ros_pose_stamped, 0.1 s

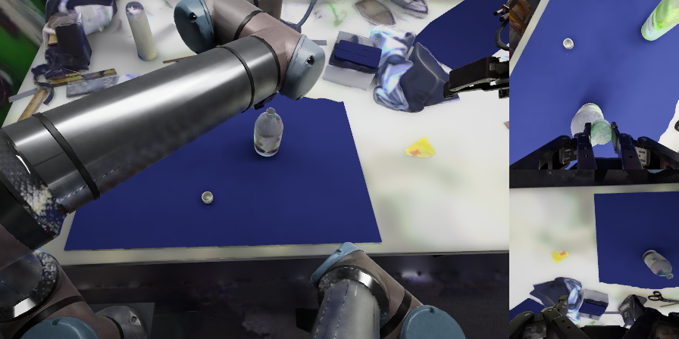R 368 -369 419, 46 0 -89, 3 100 1, 87. L 528 -29 220, 0 0 -100, 89 45 0, 30. Camera 69 -2 745, 45 -3 -89, -3 -100 2
right_pose: {position: {x: 0.3676, y: -0.3690, z: 0.4191}, orientation: {x: 0.016, y: 0.971, z: 0.003, w: 0.238}}
right_gripper: {position: 0.0871}
left_pose: {position: {x: 0.5278, y: -0.0287, z: 0.2203}, orientation: {x: -0.525, y: -0.851, z: -0.001, w: 0.001}}
left_gripper: {position: 0.0303}

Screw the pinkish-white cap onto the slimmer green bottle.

left_pose: {position: {x: 0.5212, y: -0.0802, z: 0.2299}, orientation: {x: -0.574, y: -0.819, z: -0.001, w: 0.001}}
left_gripper: {position: 0.0179}
